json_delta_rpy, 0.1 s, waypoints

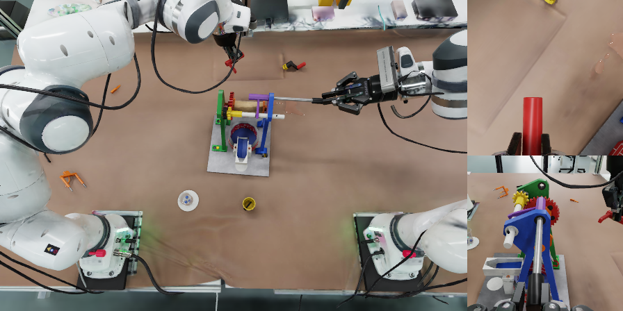R 379 -239 322, 9 87 -48, 100 -9 3, 16. L 613 46 237, 14 -18 -97, -81 -59 -1, 18. Camera -10 28 930, 33 2 -94, 0 -100 -3

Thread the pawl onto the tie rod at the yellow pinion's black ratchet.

{"right": {"position": {"x": -0.1, "y": -0.1, "z": -0.1}, "rotation": {"roll": 0.0, "pitch": 0.2, "yaw": -0.2}, "grip": 0.00}, "left": {"position": {"x": -65.6, "y": 3.5, "z": 61.1}, "rotation": {"roll": -2.3, "pitch": 3.1, "yaw": -10.5}, "grip": 0.00}}
